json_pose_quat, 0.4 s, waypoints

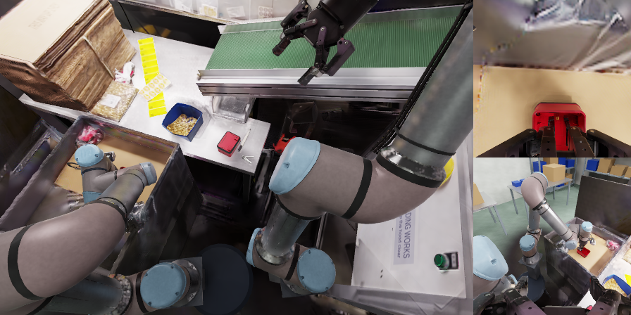R 371 -129 646, -28 65 -71, 92 39 0, 88. L 392 484 35, 4 13 -99, 36 92 13, 15. Camera 8 -3 998, 44 -2 -90, -8 -100 -2
{"right": {"position": [0.371, -0.129, 0.646], "rotation": [0.321, -0.510, -0.770, -0.211], "gripper": 0.088}, "left": {"position": [0.392, 0.484, 0.035], "rotation": [0.006, 0.184, 0.981, 0.065], "gripper": 0.015}}

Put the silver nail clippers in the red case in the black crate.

{"right": {"rotation": [0.320, -0.509, -0.770, -0.212]}, "left": {"position": [0.404, 0.400, 0.148], "rotation": [0.007, 0.184, 0.981, 0.070], "gripper": 0.050}}
